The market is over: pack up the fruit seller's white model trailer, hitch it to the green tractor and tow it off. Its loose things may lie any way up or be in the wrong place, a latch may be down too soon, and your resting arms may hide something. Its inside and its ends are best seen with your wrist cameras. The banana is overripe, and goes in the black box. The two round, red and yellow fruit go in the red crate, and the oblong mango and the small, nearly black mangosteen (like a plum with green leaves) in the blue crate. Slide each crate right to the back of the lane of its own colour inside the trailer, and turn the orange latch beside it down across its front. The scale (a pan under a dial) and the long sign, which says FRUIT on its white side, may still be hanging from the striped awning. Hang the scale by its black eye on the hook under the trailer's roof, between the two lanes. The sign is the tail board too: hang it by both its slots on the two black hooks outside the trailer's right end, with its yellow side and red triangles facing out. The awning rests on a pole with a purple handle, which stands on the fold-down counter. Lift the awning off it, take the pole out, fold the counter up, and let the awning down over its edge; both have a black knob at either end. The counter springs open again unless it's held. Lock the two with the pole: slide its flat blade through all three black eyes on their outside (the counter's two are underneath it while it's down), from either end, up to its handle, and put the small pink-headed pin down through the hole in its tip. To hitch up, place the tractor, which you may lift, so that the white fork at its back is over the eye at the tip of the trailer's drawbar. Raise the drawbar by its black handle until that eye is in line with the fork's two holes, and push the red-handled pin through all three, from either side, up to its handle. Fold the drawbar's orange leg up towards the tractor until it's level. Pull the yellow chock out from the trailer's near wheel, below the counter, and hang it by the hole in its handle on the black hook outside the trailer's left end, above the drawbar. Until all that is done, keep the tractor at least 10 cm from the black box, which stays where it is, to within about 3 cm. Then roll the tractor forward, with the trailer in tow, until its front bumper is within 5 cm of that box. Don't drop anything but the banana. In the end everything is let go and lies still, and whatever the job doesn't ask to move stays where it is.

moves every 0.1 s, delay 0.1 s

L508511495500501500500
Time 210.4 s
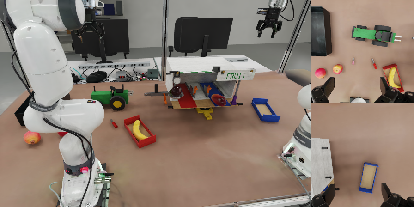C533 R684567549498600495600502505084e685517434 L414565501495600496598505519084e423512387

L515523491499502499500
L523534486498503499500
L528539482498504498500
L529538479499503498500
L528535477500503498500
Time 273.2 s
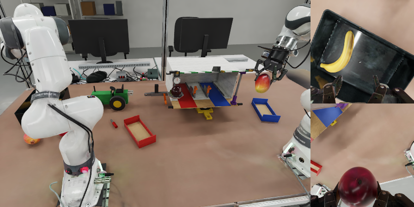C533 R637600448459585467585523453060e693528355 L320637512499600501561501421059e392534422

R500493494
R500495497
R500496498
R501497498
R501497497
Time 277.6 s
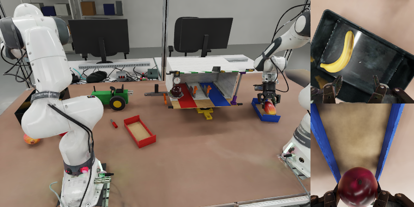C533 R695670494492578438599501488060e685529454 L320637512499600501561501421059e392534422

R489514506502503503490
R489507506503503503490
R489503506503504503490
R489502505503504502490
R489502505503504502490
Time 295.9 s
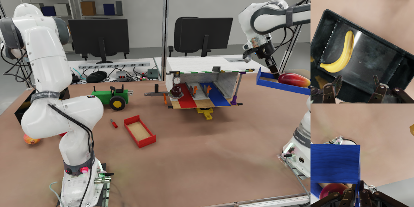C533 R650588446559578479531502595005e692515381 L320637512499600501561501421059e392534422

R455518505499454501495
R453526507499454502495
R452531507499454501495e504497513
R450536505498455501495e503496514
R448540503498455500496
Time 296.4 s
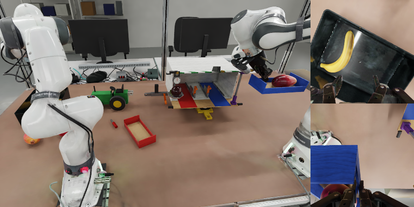C533 R636595447560578515474502596005e695516381 L320637512499600501561501421059e392534422

R446544501498454500496
R445547499498454500496
R446550496498454499496
R446552494498454499496
R447554492498454499496
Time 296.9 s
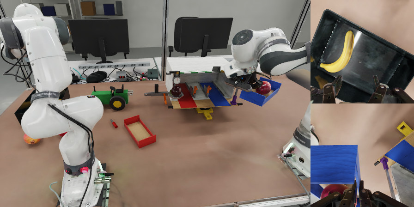C533 R618609448543578546425502567005e696515383 L320637512499600501561501421059e392534422

R448555491498455499496
R451555491498456499496
R453555490497457499496
R459552492497463499496
R463550493497469499496
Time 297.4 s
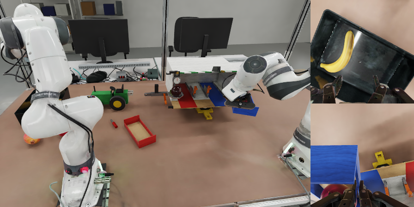C533 R602627448514577563402503518005e693514387 L320637512499600501561501421059e392534422

R470546500496477500496
R474543508495484500496
R483538521495490501496
R490533531495494502496
R499527540495497503496
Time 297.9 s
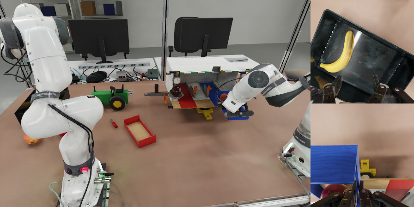C533 R596638455501576565400505495005e686513392 L320637512499600501561501421059e392534422

R506521545495498504496
R508516539495499504496
R507512530495499504496
R502510513495499504496
R496509501496499503496
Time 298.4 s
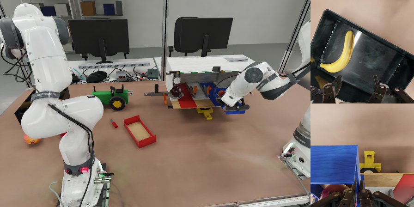C533 R602641473499577564400504494004e681512396 L320637512499600501561501421059e392534422

R493509494496498503496
R492509492496498503496
R492509492496499503496
R493509492496499503496
R493508492496499503496
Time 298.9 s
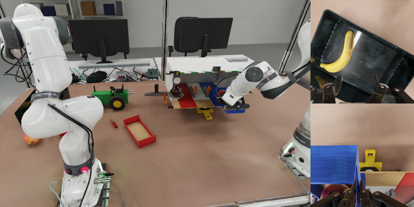C533 R602641473499577564400504493005e681512397 L320637512499600501561501421059e392534422

R493508492496499503496
R493508492496499503496
R493508492496499503496
R493508493496499503496
R494508494497500502496
R496506497
R497505498
R496505498
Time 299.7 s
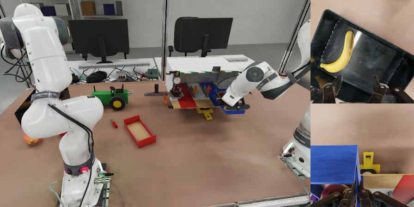C533 R601642472497578563400503492005e681512397 L320637512499600501561501421059e392534422

R496504498
R496504498
R496504498
R496504498
R496504498
R496503499
R497502500
R497501501
R497500501
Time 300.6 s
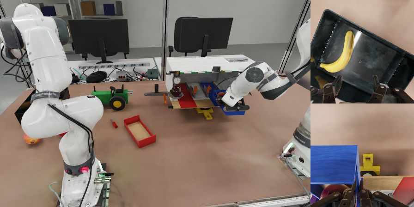C533 R601644471497579562400502493004e680512398 L320637512499600501561501421059e392534422

R497499501
R497499502
R497499502
R497499502
R497499502
R497499502
R497499501
R498499501
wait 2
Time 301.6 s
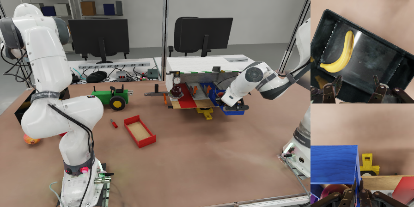C533 R600643471497578562400502493004e680512398 L320637512499600501561501421059e392534422

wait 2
R500501502501500498496
R499502505503500497496
R499503512503500497496
R499504519503500497496
R499505524502501497496
R499505526
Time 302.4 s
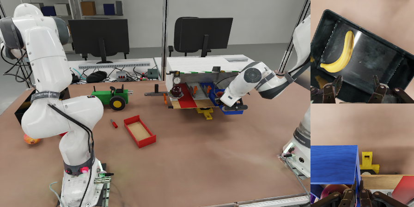C533 R599644475497577563400503492004e678512401 L320637512499600501561501421059e392534422

R499505526
R498505526
R498507524
R498509523
R498514519
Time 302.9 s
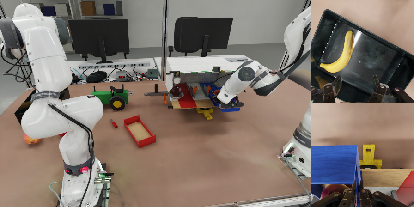C533 R599646485499577564400505492004e673513408 L320637512499600501561501421059e392534422

R498517516
R498514509
R498509505
R499504502
hold
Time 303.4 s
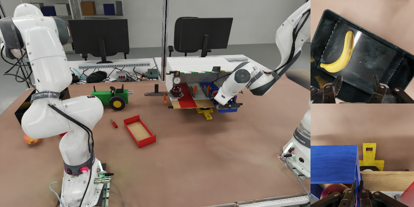C533 R598651489499577564400505493005e669514414 L320637512499600501561501421059e392534422

hold
hold
R501499500500500500518
R501499500500500500518
R501499500500500500518
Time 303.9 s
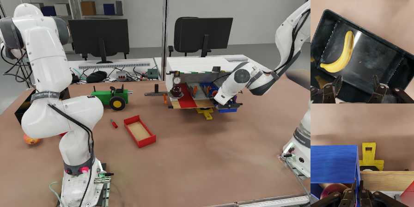C533 R598651489499577564400505493015e669514415 L320637512499600501561501421059e392534422

R501499499500500500507
hold
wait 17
R501489492
R501480484
R502472472
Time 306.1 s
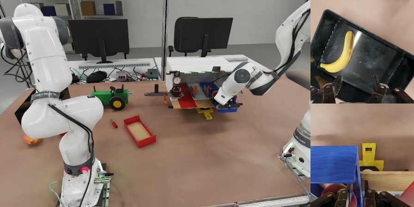C533 R598650488499578563400504493022e671513412 L320637512499600501561501421059e392534422

R504467463
R507469454
R511474450
R511479457503499498500
R509483467504499498500
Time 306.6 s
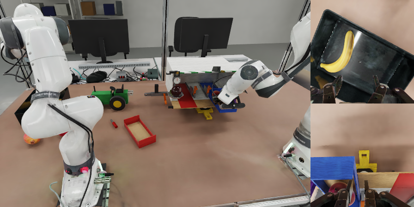C533 R597642471496578562400502492022e679512400 L320637512499600501561501421059e392534422

R499483480505496498500
R489483489505494499500
R478481493506491500510
R469478494508488501510
R462475495509486502516
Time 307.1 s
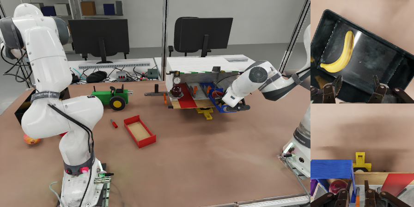C533 R593636465490575566401501484032e684512393 L320637512499600501561501421059e392534422

R458474495509485503508
R458475495509486503513
R458476494509487504507
R459478494508487504512
R459480494507487505506
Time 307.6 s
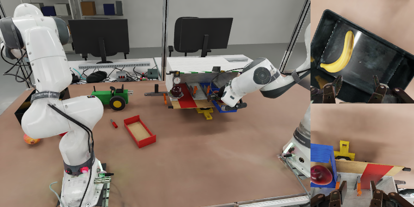C533 R579628462475567570406501466045e684512392 L320637512499600501561501421059e392534422

R460481495507488504512
R460482495506488504506
R459484495506488504512
R458485495505488504506
R457487496505488504512
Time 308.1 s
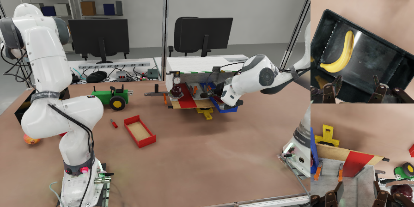C533 R568619459460558571413501451063e684513392 L320637512499600501561501421059e392534422

R456489496505488504506
R455490496504488503512
R454491496504488503506
R455491496503489503511
R456492496503489503505
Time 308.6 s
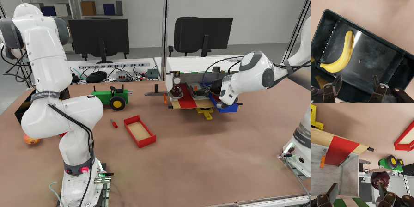C533 R556612457447550569422503438076e681512393 L320637512499600501561501421059e392534422

R459494497502490503509
R461495497502491503500
R470499499500494502500
R477502500499496501500
R482504501
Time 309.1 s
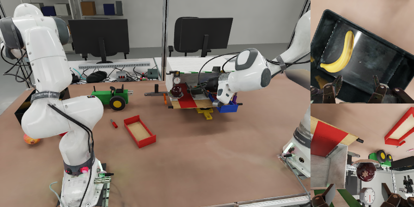C533 R548608456440545566428504431084e678512396 L320637512499600501561501421059e392534422

R485505502
R486505502
R486505502
R486505502
R486505502
R486505502
R488505502
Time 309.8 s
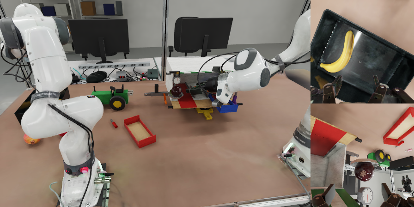C533 R547608455439545565429504430084e677512397 L320637512499600501561501421059e392534422

R491505502
R495503501
R498501500
hold
hold
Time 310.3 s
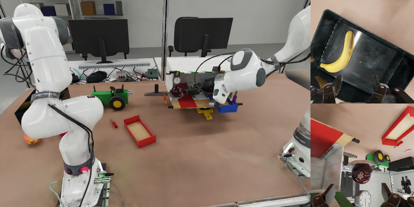C533 R544610456439546564429503430084e674512400 L320637512499600501561501421059e392534422

hold
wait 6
R493503506
R485508513
R480512517
R476518520
